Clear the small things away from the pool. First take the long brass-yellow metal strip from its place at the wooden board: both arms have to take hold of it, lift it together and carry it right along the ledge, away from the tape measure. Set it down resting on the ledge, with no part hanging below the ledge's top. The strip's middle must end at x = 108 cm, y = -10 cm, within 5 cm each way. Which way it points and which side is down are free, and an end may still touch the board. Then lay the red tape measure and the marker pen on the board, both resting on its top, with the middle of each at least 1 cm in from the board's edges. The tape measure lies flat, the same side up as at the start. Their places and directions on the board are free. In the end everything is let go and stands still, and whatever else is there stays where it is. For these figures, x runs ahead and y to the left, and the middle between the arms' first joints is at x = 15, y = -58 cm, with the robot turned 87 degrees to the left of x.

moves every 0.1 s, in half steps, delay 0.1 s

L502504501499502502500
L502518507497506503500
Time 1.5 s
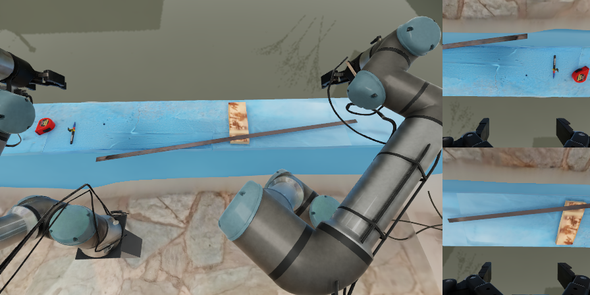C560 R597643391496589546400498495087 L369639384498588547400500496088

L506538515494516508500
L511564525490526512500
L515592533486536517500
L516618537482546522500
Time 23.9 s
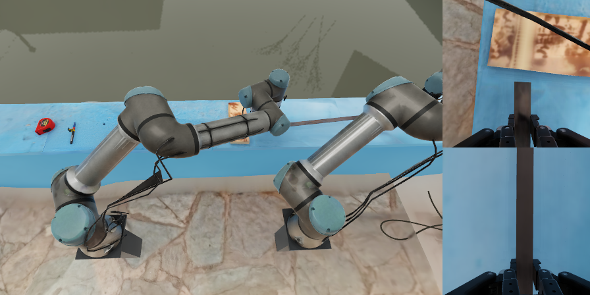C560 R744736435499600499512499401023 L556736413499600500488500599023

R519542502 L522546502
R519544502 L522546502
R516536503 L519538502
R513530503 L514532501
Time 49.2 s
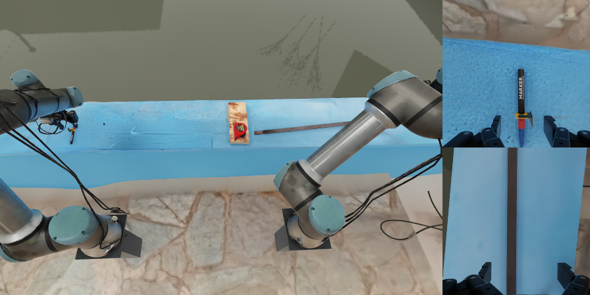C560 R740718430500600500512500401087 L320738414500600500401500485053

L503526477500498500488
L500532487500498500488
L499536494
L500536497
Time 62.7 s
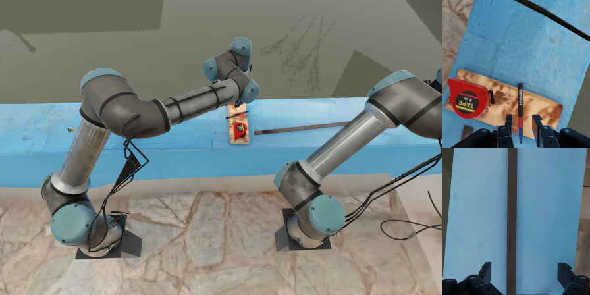C560 R740718430500600500512500401087 L520718435500600500465500594030

done
